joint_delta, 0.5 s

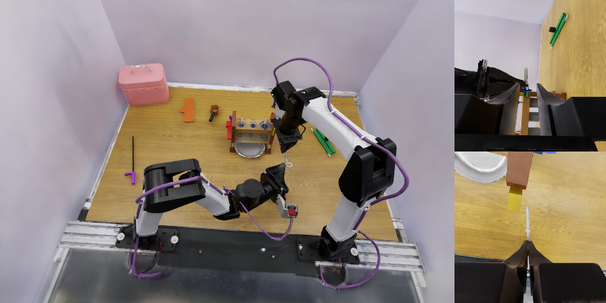R joints 27 104 95 -70 4 13, 309 -147 143, 18 4 -98, 25 -97 1, 2. L joints -74 112 44 65 -18 80, 223 -143 139, 56 -82 -4, -16 -6 -99, 26. Camera -171 36 843, 54 2 -84, 6 -100 2

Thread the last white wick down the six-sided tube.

R500499500500500500498 L512533556483509505499
